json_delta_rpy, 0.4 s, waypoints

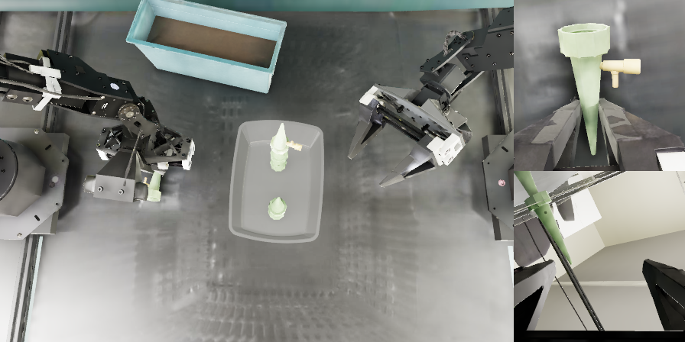R 11 -151 143, -71 63 -30, -69 -58 43, 63. L 28 210 16, -26 3 -97, 11 99 1, 11. Camera -133 1 686, 23 4 -97, 2 -100 -3

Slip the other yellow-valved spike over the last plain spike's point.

{"right": {"position": {"x": 0.1, "y": -0.2, "z": 0.0}, "rotation": {"roll": -0.1, "pitch": 0.0, "yaw": 0.0}, "grip": 0.95}, "left": {"position": {"x": -1.7, "y": -20.2, "z": 58.1}, "rotation": {"roll": -0.2, "pitch": -7.1, "yaw": -6.6}, "grip": 0.00}}
